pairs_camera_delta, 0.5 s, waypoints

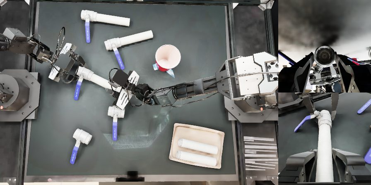R -119 -28 853, -79 -21 58, 42 -87 27, 32. L -226 -81 852, 68 36 64, 41 -91 8, 43. Camera 863, 4 -15 -99

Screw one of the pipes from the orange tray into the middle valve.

R: position x=+3 y=+2 z=+2 rotation rx=+0.2 ry=-0.1 rz=+0.2 grip=-32 | L: position x=-1 y=+1 z=+4 rotation rx=-0.2 ry=+0.1 rz=-0.1 grip=-42
